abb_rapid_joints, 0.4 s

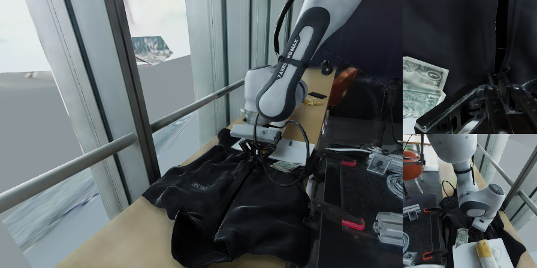R joints -2 38 -2 -121 2 160 81, 552 -39 -19, 0 -1 -100, 100 6 0, 12. Camera 345 571 404, 54 -73 -42, -82 -56 -8
MoveAbsJ [-1.7,38.3,-1.7,-121.5,2.0,159.9,81.5], vmax, fine, tool0;
g_MoveTo 11.6;

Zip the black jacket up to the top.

MoveAbsJ [0.3,38.0,-2.0,-121.8,2.5,160.0,82.8], vmax, fine, tool0;
g_MoveTo 0.0;
